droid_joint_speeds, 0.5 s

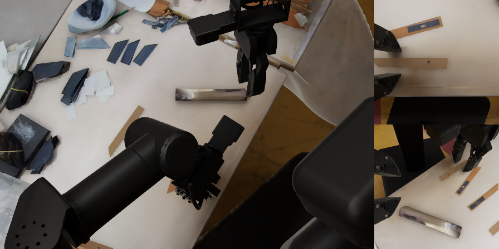R joints -80 -43 87 -109 -72 78 33, 316 -96 132, -35 28 -89, 86 -27 -42, 36. L joints -72 35 -106 -116 109 68 47, 227 104 11, 0 0 -100, -95 -32 0, 38. Camera 147 192 1205, 16 -13 -98, -62 -79 0

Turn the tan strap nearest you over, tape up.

[-0.10, 0.00, 0.13, 0.02, -0.09, -0.08, -0.04, 0.67, -0.04, 0.03, 0.01, -0.10, 0.04, -0.01, 0.12, 0.91]
